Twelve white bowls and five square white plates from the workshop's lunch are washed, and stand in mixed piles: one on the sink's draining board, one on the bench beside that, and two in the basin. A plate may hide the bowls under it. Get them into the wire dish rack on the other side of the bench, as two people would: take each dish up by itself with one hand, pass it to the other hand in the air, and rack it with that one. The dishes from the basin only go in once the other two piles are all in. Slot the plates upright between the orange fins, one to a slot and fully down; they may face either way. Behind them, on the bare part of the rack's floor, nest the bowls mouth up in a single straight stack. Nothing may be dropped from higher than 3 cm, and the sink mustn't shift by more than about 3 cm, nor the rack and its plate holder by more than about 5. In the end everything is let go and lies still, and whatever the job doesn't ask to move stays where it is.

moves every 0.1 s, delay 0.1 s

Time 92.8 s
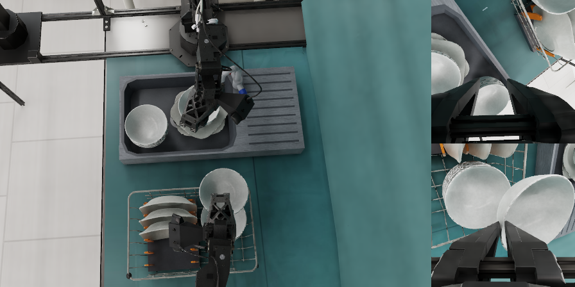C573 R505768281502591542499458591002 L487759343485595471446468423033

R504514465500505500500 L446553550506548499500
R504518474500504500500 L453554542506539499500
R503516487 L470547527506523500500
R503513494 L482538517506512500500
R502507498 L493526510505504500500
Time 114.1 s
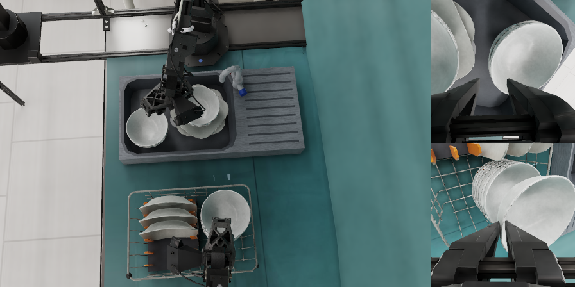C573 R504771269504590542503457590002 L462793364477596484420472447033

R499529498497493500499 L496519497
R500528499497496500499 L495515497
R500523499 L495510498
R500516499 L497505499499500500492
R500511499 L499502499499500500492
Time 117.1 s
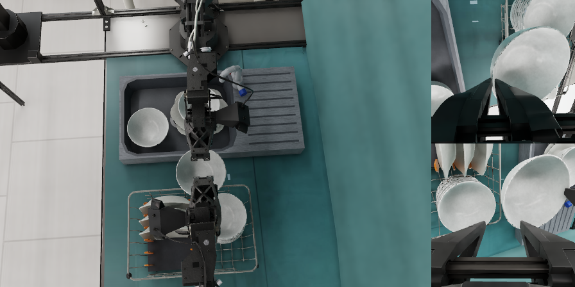C573 R495750290499592540494460591042 L491758324501595469503469405002

R497495500 L506491496497499499499
R497495500 L506491497
R497495500 L506490497497499499499
R497496500 L504492497
R498497500 L503494499
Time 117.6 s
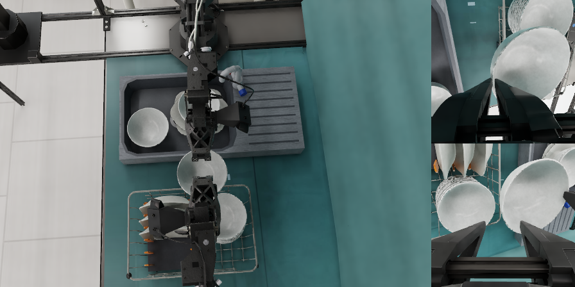C573 R495749290499591540494460591042 L491757323502595468504468405002

R499497500 L502496500
R500497500 L501498500
L500498500
L500498500
L499498501
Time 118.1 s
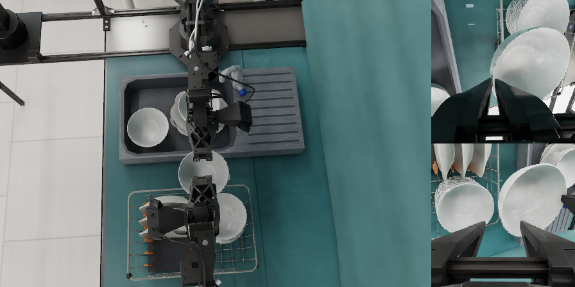C573 R494749290499591541494459591042 L492756323502594467504467406002

hold
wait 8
R499507501499500501500
R499514503498500502500
R499523507498500502500
R500530510
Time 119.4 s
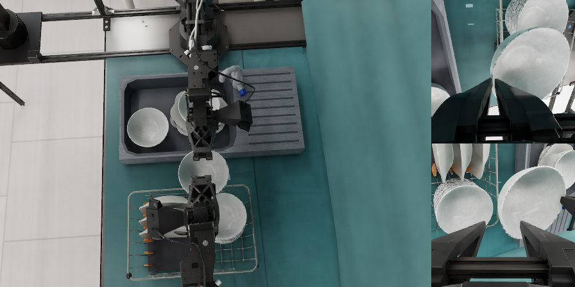C573 R493749291497591542495458591042 L492756323502594467504467406002

R501526510
R502520507
R502513503498500500490
R503510501498500500490
R503509500498500500484
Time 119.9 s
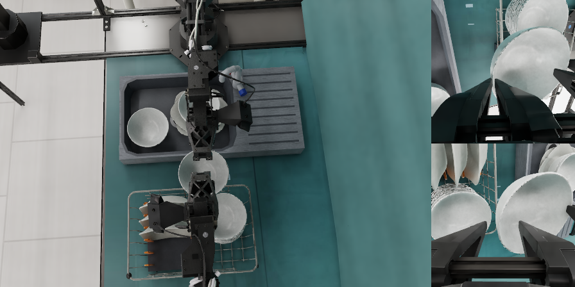C573 R493755294496591542495458591036 L492756323502594467504467406002

R503508500498500500489
R503509499498501500483
R502508500498501500488
R502505500498500500482
R502503500499500500488
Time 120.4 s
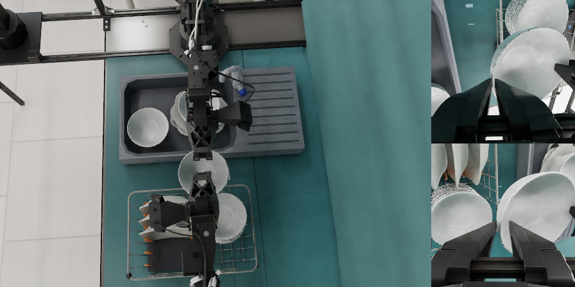C573 R493757294496591541495459591008 L492756323502594467504467406002

R501502500
hold
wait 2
L500499500500499501533
L500497500500500500533
L500493502501500500523
